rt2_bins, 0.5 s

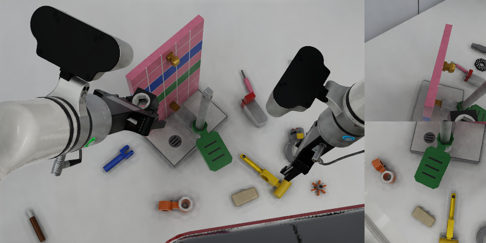R 267 -160 145, 0 16 -99, 74 -67 -11, 49. L 340 78 269, 39 -37 -84, -61 -79 7, 30. Camera 100 55 831, 35 -6 -93, -16 -99 0

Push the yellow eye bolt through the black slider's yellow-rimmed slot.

0 121 126 117 120 129 121 49 131 108 134 131 125 114 255
